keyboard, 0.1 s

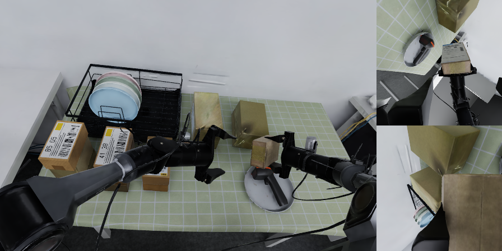R 326 602 385, -46 61 65, 3 74 -68, 73. L 160 532 319, 85 43 31, 18 -78 60, 99. Camera 765, 8 79 61, 99 -11 0

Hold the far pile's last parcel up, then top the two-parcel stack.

R> a6 r2 s4 i1 e1 j2 x40 L> d4 f2 w2
